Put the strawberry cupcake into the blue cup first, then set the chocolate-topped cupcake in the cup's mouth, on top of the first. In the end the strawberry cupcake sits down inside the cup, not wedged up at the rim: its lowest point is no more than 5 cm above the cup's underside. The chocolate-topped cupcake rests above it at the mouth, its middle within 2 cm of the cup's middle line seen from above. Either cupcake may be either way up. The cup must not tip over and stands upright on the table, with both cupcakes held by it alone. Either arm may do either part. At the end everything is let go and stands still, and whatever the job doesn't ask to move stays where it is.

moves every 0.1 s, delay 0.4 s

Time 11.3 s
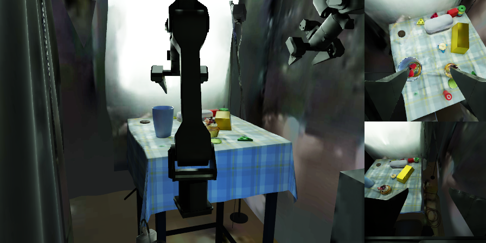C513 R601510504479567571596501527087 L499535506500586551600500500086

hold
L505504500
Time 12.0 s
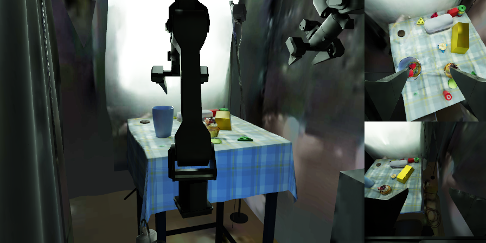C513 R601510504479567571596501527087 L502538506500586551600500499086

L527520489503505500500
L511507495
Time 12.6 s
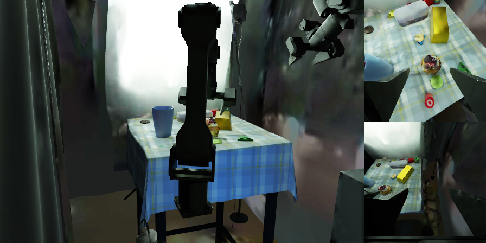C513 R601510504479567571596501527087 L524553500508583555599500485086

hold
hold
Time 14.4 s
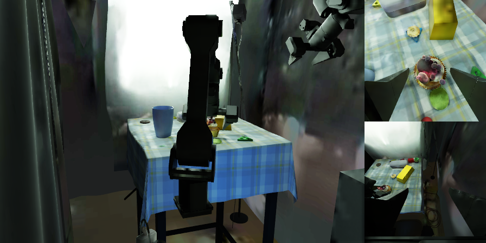C513 R601510504479567571596501527087 L527568506508583555599501485071

L500501500500500500460
L500500500500500500460
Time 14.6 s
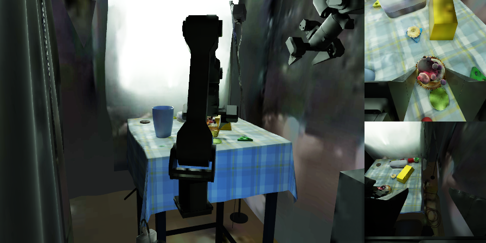C513 R601510504479567571596501527087 L527567506508583555599500485052

L500487499
L500472500500499500490
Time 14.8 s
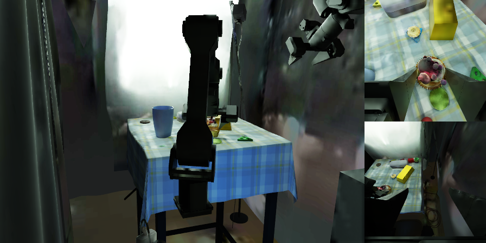C513 R601510504479567571596501527087 L527567506508583556599500485052

L489461501500495500490
L478458501500492500490
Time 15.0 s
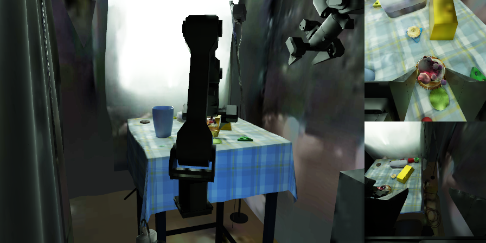C513 R601510504479567571596501527087 L527567506508583556599500485052

L465462500500490500490
L458467500500491500490
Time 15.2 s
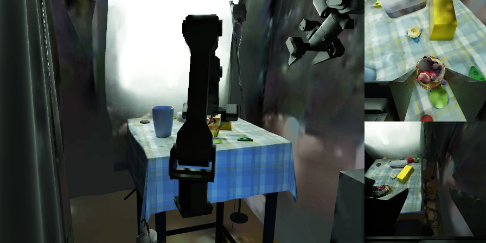C513 R601510504479567571596501527087 L527563506508583555599500485052

L454470501500491500490
L454469501501491500490
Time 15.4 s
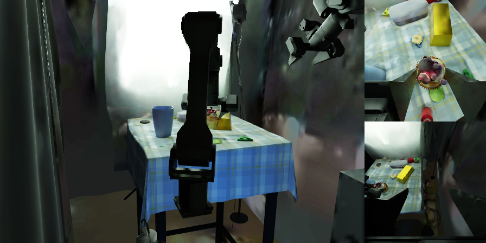C513 R601510504479567571596501527087 L523555506505583555600500491052

L455469501501492500490
L455469501500492500490
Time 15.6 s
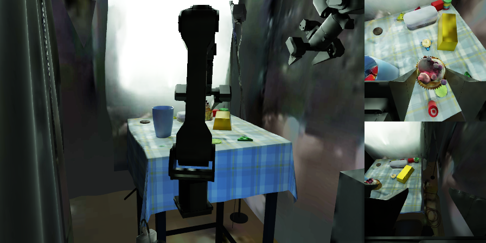C513 R601510504479567571596501527087 L514548507501583555600500498052

L454470500500491500490
L455470500500491500490
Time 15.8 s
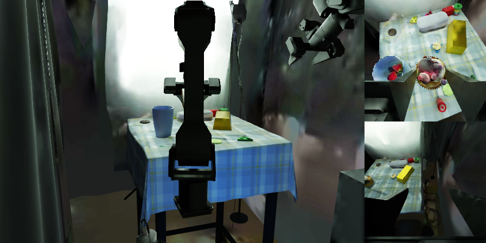C513 R601510504479567571596501527087 L505542507497583555600500504052

L473483500500495500490
L491494500
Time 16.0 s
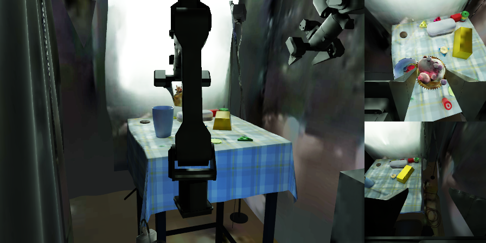C513 R601510504479567571596501527087 L496536508494583555599500510052

L502500501
hold
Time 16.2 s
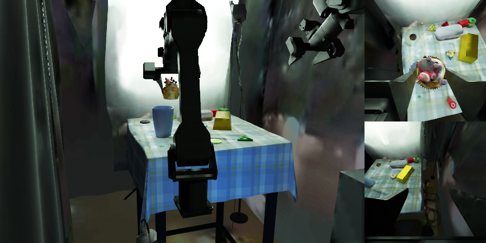C513 R601510504479567571596501527087 L486530508490583555599500517052

hold
hold
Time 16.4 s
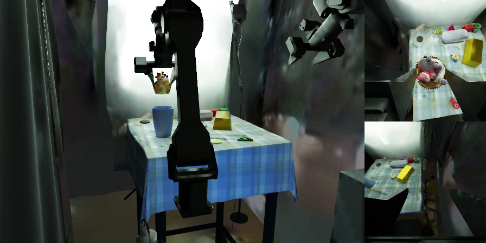C513 R601510504479567571596501527087 L484528508490583555598500518052

L500510502
L500533503
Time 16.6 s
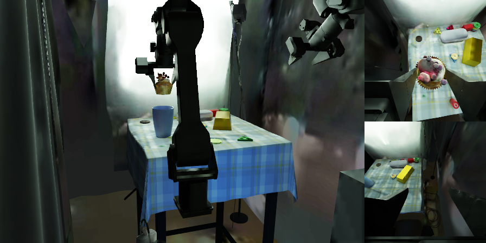C513 R601510504479567571596501527087 L484528508490583555598500518052

L500552501
L500546499
L501521499
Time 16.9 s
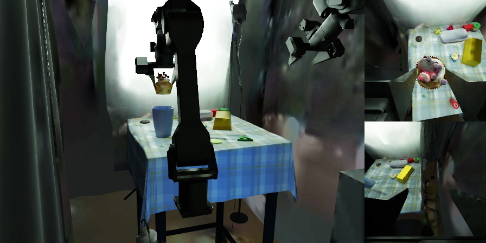C513 R601510504479567571596501527087 L484529508490583555598500518052

L500503500
L500499500
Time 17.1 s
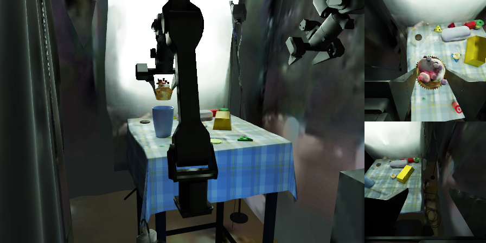C513 R601510504479567571596501527087 L484540509490583555598500518052

hold
hold
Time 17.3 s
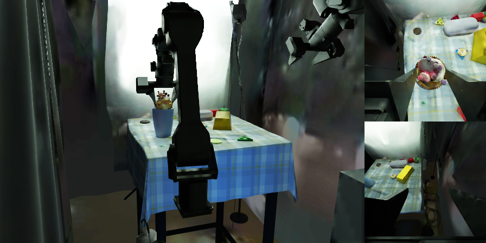C513 R601510504479567571596501527087 L484545508490583554598500518052

L500502499
L500503499
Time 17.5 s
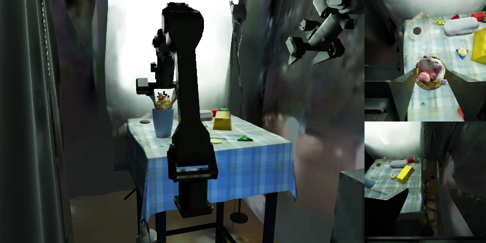C513 R601510504479567571596501527087 L484545508490583555598500518052

L499501500500500500514
L499500500500500500514
L500499501501500500514
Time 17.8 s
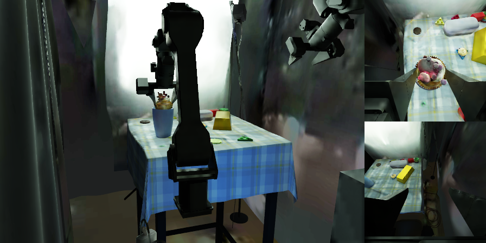C513 R601510504479567571596501527087 L484545508490583555598500518052

hold
L502489491500500500506
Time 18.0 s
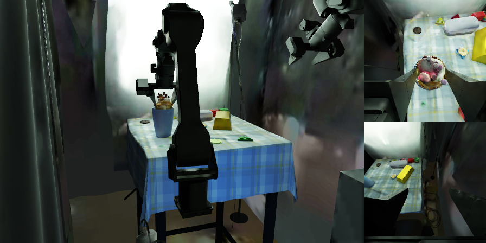C513 R601510504479567571596501527087 L484546508490583555598500518059

L504478483500500500506
L506470471500500500518
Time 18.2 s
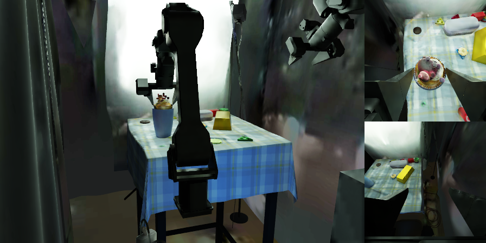C513 R601510504479567571596501527087 L484546508490583555598500518066

L507469463500500500514
L508468457500500500507
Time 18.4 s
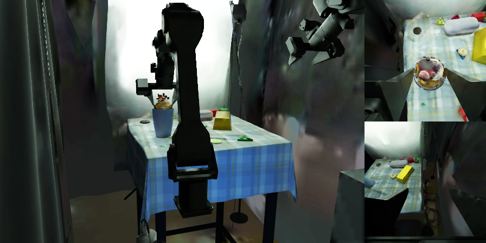C513 R601510504479567571596501527087 L484544507490583555598500518068

L508467455
L505480473
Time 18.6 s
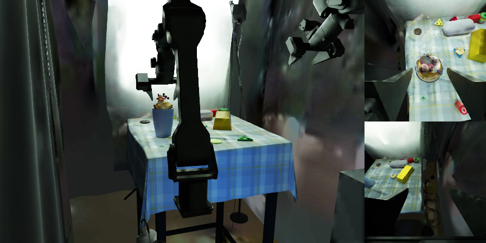C513 R601510504479567571596501527087 L485538502490583555598500518079

L502494491
hold
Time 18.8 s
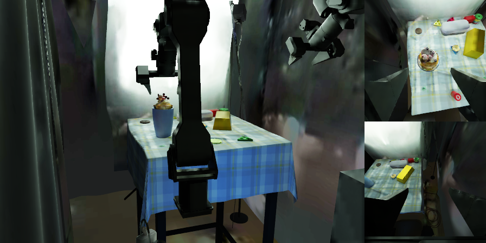C513 R601510504479567571596501527087 L487531494490583555598500518086

hold
hold
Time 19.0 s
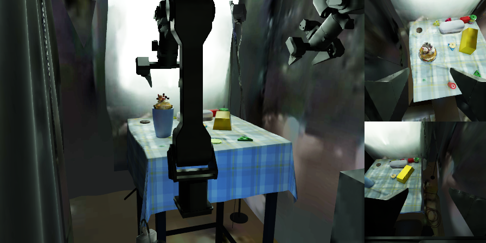C513 R601510504479567571596501527087 L488525487490583555598500518086

hold
hold
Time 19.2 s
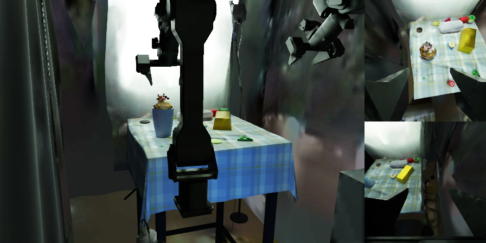C513 R601510504479567571596501527087 L488526487490583555598500518086

hold
hold
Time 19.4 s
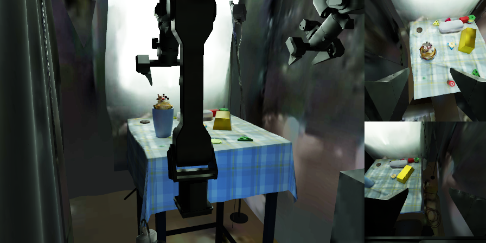C513 R601510504479567571596501527087 L488526487490583555598500518086

hold
hold
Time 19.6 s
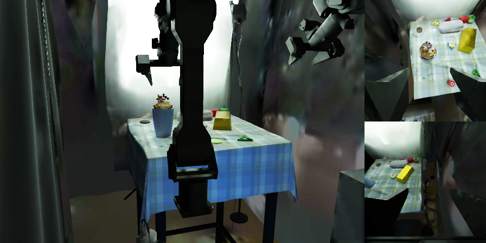C513 R601510504479567571596501527087 L488526487490583555598500518086

hold
hold
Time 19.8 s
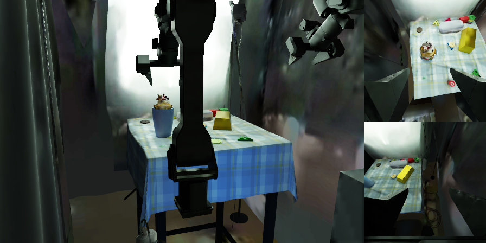C513 R601510504479567571596501527087 L488526487490583555598500518086

hold
hold
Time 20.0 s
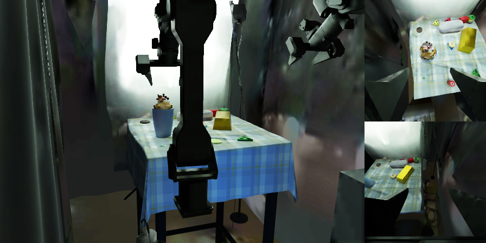C513 R601510504479567571596501527087 L488526487490583555598500518086

done
